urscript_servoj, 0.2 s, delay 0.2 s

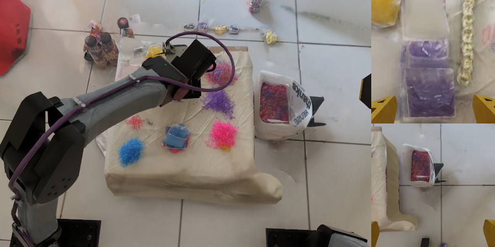R joints -13 78 97 -82 -5 -11, 278 -359 292, 45 -1 -89, -2 -100 0, 93. L joints -42 123 92 -38 -19 -43, 399 30 38, 46 4 -89, 9 -100 0, 66. Camera 70 -11 716, 31 2 -95, 4 -100 -1
servoj([-0.2312, 1.3582, 1.6849, -1.4356, -0.0943, -0.1887]) # right
rq_move(0) # right
servoj([-0.7280, 2.1553, 1.6006, -0.6683, -0.3384, -0.7510]) # left
rq_move(75) # left

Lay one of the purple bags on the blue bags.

servoj([-0.7234, 2.1848, 1.5670, -0.6207, -0.3345, -0.7436]) # left
rq_move(77) # left
